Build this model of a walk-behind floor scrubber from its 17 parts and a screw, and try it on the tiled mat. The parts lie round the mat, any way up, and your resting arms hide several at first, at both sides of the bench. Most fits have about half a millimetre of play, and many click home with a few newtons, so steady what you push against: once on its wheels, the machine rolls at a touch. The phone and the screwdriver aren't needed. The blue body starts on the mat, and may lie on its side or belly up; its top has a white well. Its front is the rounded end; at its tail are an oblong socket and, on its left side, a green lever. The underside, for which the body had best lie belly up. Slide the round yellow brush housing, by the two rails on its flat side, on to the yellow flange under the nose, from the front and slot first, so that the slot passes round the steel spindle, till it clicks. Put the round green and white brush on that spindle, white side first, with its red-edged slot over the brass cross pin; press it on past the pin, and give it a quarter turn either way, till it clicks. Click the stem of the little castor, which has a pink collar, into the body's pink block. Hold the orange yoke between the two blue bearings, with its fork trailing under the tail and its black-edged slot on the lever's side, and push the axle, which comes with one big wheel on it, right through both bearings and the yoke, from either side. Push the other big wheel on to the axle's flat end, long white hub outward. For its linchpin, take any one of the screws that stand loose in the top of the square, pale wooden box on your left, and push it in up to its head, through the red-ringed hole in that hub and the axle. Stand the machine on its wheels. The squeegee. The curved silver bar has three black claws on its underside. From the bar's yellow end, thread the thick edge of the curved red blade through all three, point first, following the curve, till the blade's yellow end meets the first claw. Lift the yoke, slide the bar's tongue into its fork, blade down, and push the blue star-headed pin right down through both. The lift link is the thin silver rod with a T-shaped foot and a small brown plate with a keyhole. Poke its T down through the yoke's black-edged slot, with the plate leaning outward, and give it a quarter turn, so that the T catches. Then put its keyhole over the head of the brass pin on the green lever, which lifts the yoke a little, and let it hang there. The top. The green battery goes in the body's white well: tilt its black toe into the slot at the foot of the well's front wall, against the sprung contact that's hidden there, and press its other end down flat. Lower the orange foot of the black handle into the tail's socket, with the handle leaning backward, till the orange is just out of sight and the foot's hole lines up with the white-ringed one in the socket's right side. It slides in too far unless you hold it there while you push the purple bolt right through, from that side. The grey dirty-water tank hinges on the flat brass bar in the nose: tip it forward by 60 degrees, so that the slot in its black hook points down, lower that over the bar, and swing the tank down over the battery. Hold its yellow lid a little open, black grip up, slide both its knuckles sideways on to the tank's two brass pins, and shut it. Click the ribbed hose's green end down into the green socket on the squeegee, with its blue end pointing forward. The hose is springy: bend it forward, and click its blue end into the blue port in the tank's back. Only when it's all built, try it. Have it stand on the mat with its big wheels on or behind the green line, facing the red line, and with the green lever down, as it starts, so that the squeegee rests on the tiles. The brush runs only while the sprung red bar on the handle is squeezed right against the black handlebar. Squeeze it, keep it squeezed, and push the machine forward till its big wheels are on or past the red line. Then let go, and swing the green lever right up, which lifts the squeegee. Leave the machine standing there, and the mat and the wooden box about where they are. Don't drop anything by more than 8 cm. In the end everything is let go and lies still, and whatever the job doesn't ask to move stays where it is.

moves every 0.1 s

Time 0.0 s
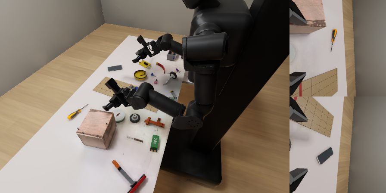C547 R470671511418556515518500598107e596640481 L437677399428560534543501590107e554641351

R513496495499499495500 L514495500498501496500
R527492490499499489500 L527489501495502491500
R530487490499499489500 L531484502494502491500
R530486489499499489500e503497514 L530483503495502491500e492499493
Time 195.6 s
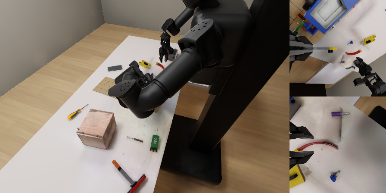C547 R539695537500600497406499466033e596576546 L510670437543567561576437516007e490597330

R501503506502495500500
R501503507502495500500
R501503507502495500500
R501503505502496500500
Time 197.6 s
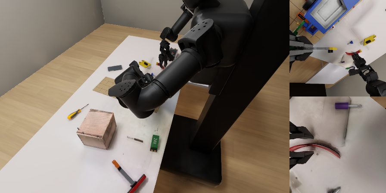C547 R540712540500600501409500460027e587585545 L510670437543567561576437516007e490597330

R501500500500500500467
R501500499500500500479
hold
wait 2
R501494499
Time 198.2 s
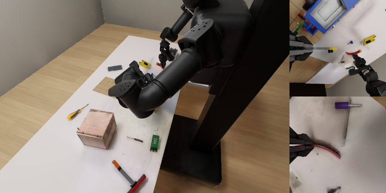C547 R540711540500600501409501460004e588585545 L510670437543567561576437516007e490597330

R501488500
R499474501
R498463501
R496475501
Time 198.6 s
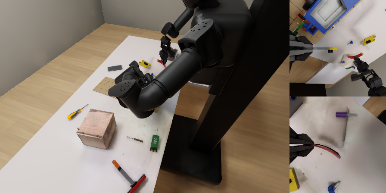C547 R541702540501600501409501460004e593580546 L510670437543567561576437516007e490597330

R496492500
hold
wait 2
R492494488499494502496 L502500499500497492494
R484489478499488503496 L504500499500494484494
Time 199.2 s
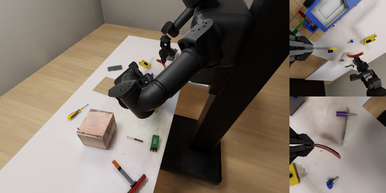C547 R538699537499600500411499454004e593579546 L511669437547563562570430518007e491598330

R481487473499485503496 L503502499500492483494
R480488472499485503496 L504502499500492483494
R479488472499485504496 L505502499500492482494
R479487473499485504496 L504502498500492482494
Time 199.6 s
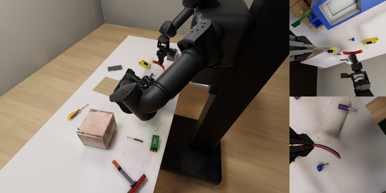C547 R531694526495600498423495436004e590579546 L513669437554549569546415524007e493601329

R480487472499485503496 L505502498500493483494
R480487472500485503496 L505503498499493483494
R479487472500485504496 L506503499499493482494
R479487472499485504496 L506503499500493482494
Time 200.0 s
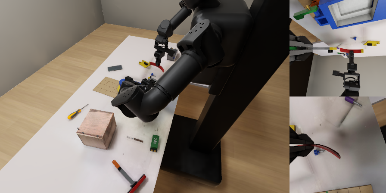C547 R524689515491600496439492421004e586580546 L514669437557534575520406528007e494604330

R480487473499485504496 L504503499500496490494e507509500
R480487473499484504496 L503502499499499497494e505506499
R480488473500484503496 L501499500
R479487473500485503496 L501499500
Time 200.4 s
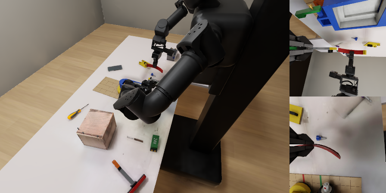C547 R516685504488599493459489410004e579582546 L515670436557531576514405529007e496606330

R480487472499485504496e483509496
R480487473499485504496e483509496
R481488472499485503496
R480488473500485503496
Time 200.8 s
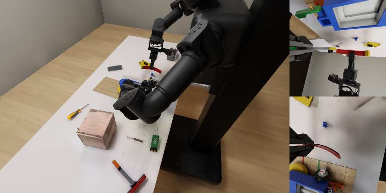C547 R509680492486598489480486403004e571585544 L515670436557531576514405529007e496606330

R479487474500486504496
R479487474500485504496
R480488474500485504496
R479487474499485504496
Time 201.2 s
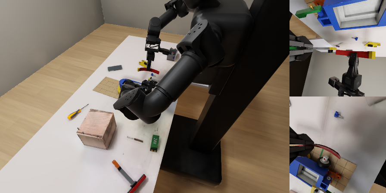C547 R502675481484598485503485401004e560586541 L515670436557531576514405529007e496606330

R480487474499485503496
R478487474500486504496
R479487474500486504496
R480487474500485503496
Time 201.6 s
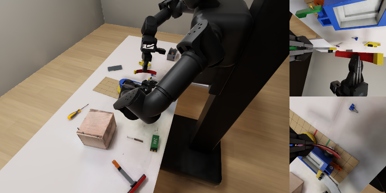C547 R494670469484597480525485404004e549586536 L515670436557531576514405529007e496606330

R479487474500485504496
R479487474499485504496e474501482
R480488474499486503496e475501482
R482489476500488503496
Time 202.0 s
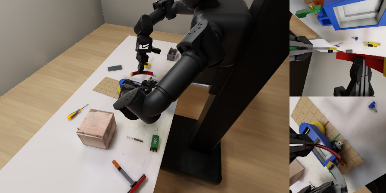C547 R487665459485596476545485412004e538585529 L515670436557531576514405529007e496606330

R487492484500492503496
R489493488500493502496
R490494489500493501496
R490494489500494502496
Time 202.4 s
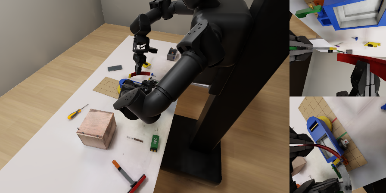C547 R483663453485595474555486418004e533584524 L515670436557531576514405529007e496606330

R492495492500496502496
R494496493500497501496
R494497494500497501496
R496500495499500500496
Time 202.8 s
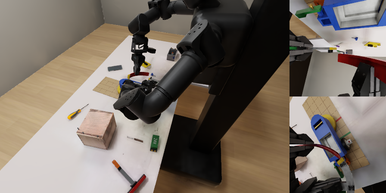C547 R481661450485595473559487420004e530583522 L515670436557531576514405529007e496606330

R499503496499503499496
R501506496499504498496
R501505496
R501502498
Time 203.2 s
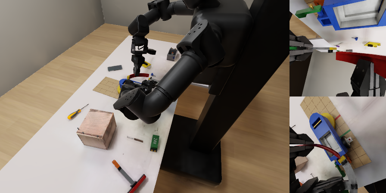C547 R481663449486595473556485418004e530585522 L515670436557531576514405529007e496606330

hold
hold
hold
R500500499499500500496
R500500498
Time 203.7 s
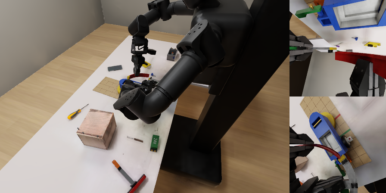C547 R481663448486595472556484418004e530585522 L515670436557531576514405529007e496606330

hold
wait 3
R500499500
hold
R501500501
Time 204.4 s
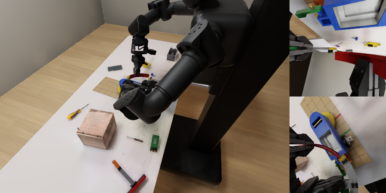C547 R481663448486595472556484418004e530585522 L515670436557531576514405529007e496606330

R502500502499502500496
R503501502499503499496
R504501502499503499496
R503501502500503499496
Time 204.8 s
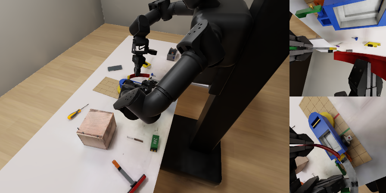C547 R482663449485595472552483417004e532585523 L515670436557531576514405529007e496606330

R504501502500503499496
R503502501499503499496
R504504502499503499496
R503504502500503499496
